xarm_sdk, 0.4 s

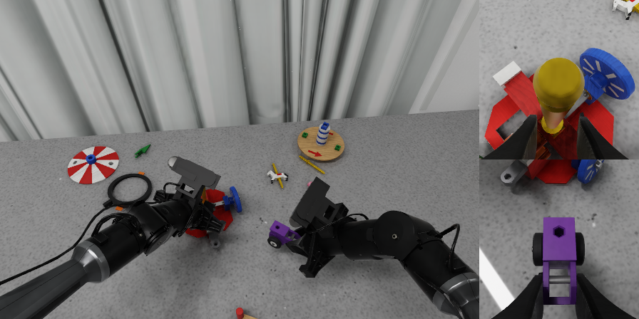R 293 -166 87, 39 48 -78, 78 -62 1, 22. L 405 3 62, 62 -34 -71, -55 -83 -8, 27. Camera 2 -30 654, 66 -7 -75, -10 -99 0
right.set_servo_cartesian([292.9, -165.7, 86.5, 179.3, -38.5, 51.9])
right.set_gripper_position(183)
left.set_servo_cartesian([405.4, 3.5, 62.1, -173.9, -44.3, -37.6])
left.set_gripper_position(233)

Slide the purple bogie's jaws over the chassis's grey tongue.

right.set_servo_cartesian([293.0, -165.8, 86.4, 179.3, -38.5, 52.0])
right.set_gripper_position(0)
left.set_servo_cartesian([418.1, 0.0, 57.4, -174.1, -45.0, -36.8])
left.set_gripper_position(223)
